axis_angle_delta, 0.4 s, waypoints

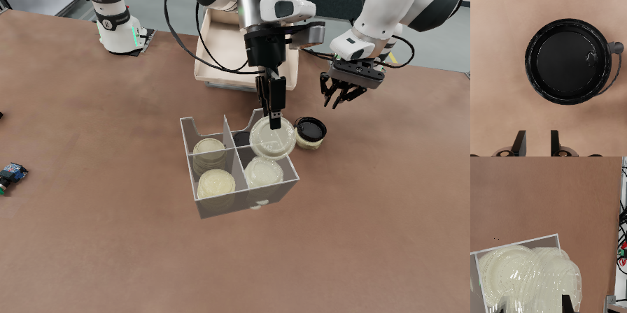R 583 84 230, 51 27 -82, 82 14 55, 47. L 354 298 120, 0 -1 -100, -23 -97 1, 24. Camera 932 5 567, -59 2 -81, -9 99 9

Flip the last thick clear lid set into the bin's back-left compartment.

right position: 0.9 -0.3 -0.4; rotation: -0.75 -0.45 0.49 9.8; gripper: 0.8
left position: 1.0 -0.2 -0.1; rotation: 0.55 -0.37 -0.75 0.9; gripper: 2.4
